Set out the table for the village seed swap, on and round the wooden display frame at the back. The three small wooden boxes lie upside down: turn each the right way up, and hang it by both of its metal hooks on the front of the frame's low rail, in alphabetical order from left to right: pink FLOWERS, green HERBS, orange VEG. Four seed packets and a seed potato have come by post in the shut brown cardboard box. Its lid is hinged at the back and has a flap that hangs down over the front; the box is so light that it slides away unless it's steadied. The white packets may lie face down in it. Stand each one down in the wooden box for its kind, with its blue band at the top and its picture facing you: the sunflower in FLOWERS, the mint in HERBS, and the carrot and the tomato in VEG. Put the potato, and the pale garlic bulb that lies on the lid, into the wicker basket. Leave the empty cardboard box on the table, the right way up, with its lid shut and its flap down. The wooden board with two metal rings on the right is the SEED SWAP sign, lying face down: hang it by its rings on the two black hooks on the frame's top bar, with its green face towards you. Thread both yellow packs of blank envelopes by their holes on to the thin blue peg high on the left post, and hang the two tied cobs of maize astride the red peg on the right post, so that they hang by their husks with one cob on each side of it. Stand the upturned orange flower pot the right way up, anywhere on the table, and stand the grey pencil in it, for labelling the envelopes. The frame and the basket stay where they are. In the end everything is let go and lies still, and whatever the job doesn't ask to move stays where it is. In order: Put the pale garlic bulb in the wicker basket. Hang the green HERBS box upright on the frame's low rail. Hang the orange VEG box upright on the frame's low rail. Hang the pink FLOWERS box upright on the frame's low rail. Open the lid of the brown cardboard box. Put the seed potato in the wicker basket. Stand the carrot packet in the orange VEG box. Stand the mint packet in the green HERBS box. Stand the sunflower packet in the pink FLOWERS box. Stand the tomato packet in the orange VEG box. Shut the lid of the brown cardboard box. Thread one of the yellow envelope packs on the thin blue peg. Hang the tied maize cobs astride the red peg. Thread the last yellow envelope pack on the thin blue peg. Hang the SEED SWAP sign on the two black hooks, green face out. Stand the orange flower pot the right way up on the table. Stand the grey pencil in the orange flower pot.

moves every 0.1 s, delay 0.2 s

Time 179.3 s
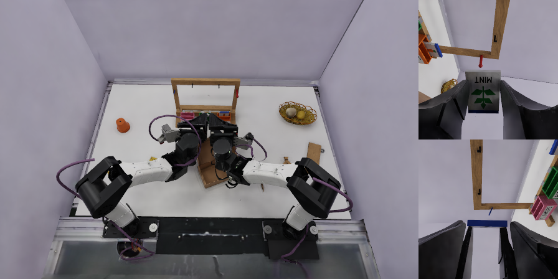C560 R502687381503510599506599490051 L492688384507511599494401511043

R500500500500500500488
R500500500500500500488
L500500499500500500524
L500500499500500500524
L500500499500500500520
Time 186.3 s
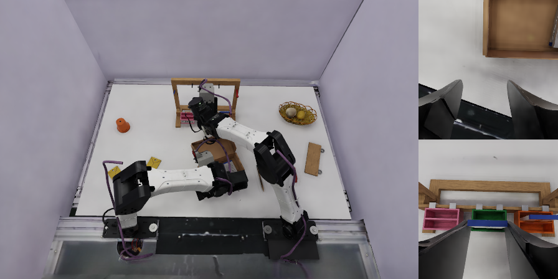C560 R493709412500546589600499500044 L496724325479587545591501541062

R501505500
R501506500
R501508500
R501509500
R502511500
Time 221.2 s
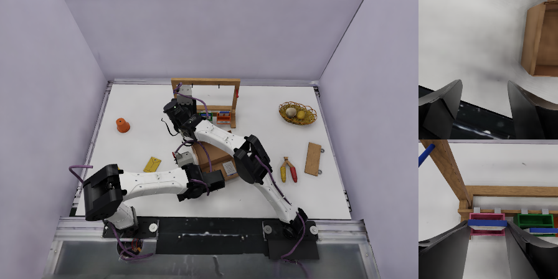C560 R472710412502539592600499499044 L478725325479586546592501540063

R500512498
R500513498
R500513498
R499510499
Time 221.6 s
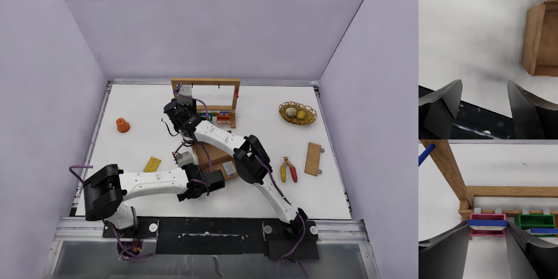C560 R472711412502539592600499499044 L478725325479586546592501540063

R499509499
R500510499
R500510498
R500510498
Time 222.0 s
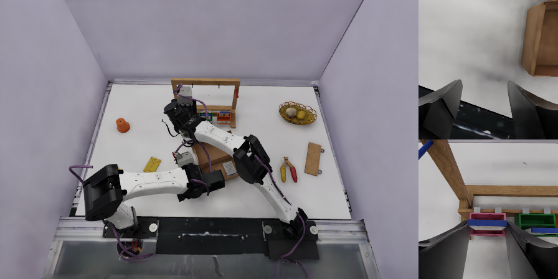C560 R472711412502539592600499499044 L478725325479586546592501540063

R500509498
R500507499
R499505499
R499504499
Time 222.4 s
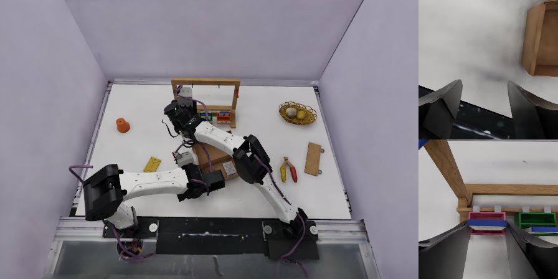C560 R472712412502539592600499499044 L478725325479586546592501540063

R499502499
hold
hold
hold
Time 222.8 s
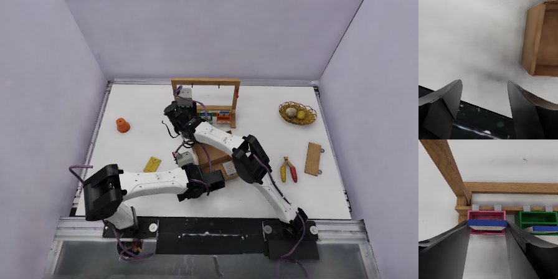C560 R472714412502540592600498498044 L478725325479586546592501540063

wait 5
R500500500
R500501500
R500503500
R499505500
R499507500
R499509500
R499511500
R500514500
R500515500
R500515500
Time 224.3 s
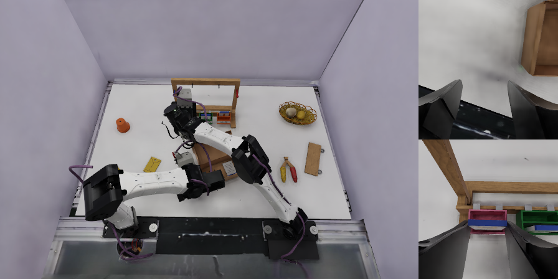C560 R472715412502540592600498499044 L478725325479587546592501540063

R499511500
R499509501
R499508501
R499506500
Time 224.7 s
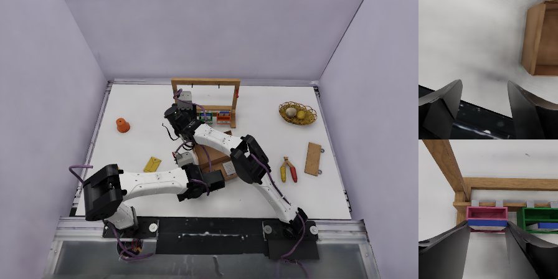C560 R472718412502540592600498499044 L478725325479587546592501540063

R500506500
R500506500
R500506500
R500506500
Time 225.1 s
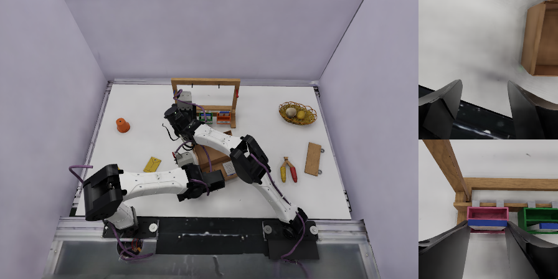C560 R472718412502540592600498499044 L478725325479587546592501540063

R500505500
R500503500
hold
hold
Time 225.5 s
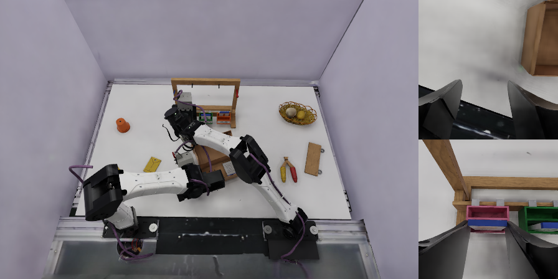C560 R472719412502540592600498499044 L478725325479587546592501540063

hold
R500499500500500500514
R500499500500500500514
R500499500500500500512
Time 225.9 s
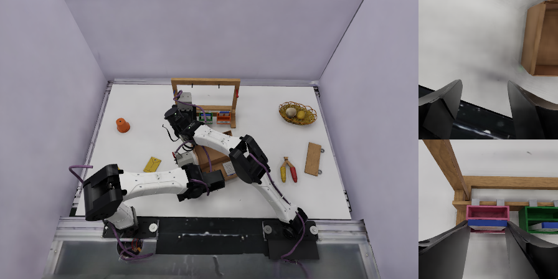C560 R472719412502540592600498499044 L478725325479587546592501540063

hold
R500491497
R500484495
R501471491
